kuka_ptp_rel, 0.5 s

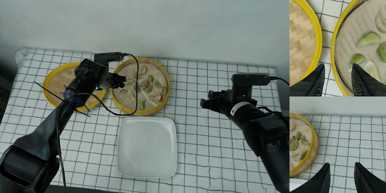R joints 14 85 -74 -6 41 15, 401 -193 260, 66 12 -74, 10 -99 -7, 30. L joints -17 118 -103 5 60 -28, 472 167 132, 32 3 -95, 14 -99 2, 31. Camera 169 0 773, 38 4 -93, 9 -100 -1

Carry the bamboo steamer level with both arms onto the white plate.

R: PTP_REL {A1 3.35, A2 13.48, A3 -12.72, A4 -0.42, A5 4.27, A6 1.49}
R: GRIP(29.9)
L: PTP_REL {A1 -0.13, A2 -0.15, A3 0.26, A4 0.32, A5 -0.29, A6 -0.51}
L: GRIP(30.0)
